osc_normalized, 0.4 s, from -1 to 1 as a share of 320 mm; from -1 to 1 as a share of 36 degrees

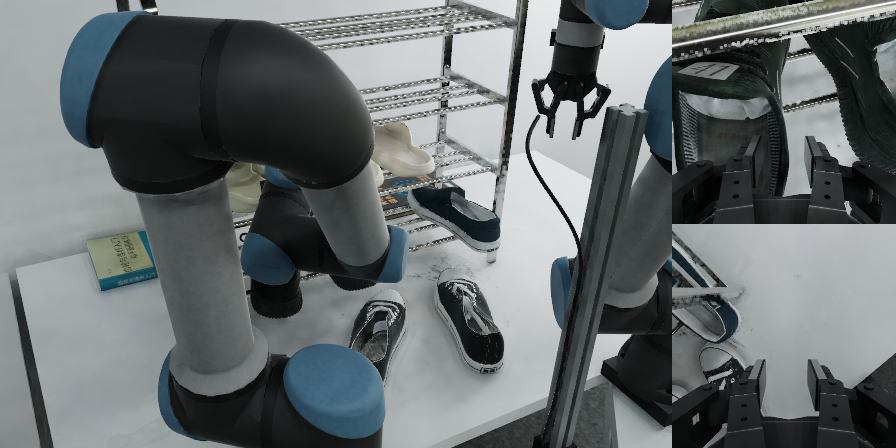R 325 -305 340, 0 -2 -100, -67 -75 1, 32. L 401 184 136, 43 -19 -88, -26 -96 8, 32. Camera -544 555 787, 79 -37 -49, -42 -91 0

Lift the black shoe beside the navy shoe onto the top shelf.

[0.000, 0.000, 0.000, 0.000, 0.000, 0.000, 0.25, -0.001, -0.001, -0.003, 0.000, 0.000, 0.000, 1.00]
